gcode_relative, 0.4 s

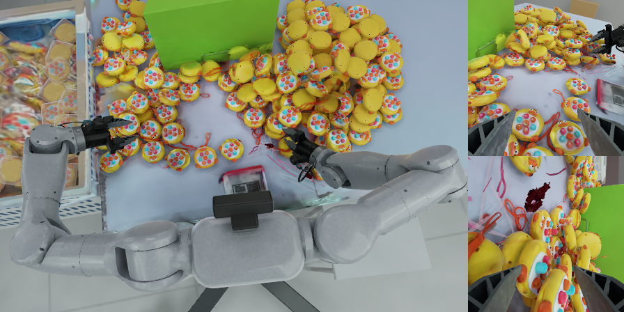R 387 -195 103, 73 53 -44, 39 20 90, 49. L 409 322 226, 30 -83 -47, -90 -41 15, 60. Camera -35 20 1224, 31 -2 -95, -10 -100 -1

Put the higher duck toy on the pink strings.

T1 G91 G1 X12.5 Y-48.2 Z6.0 A1.9 B-2.3 C-11.3 S54.5
T2 G91 G1 X0.0 Y0.0 Z0.0 A0.0 B0.0 C0.0 S59.8
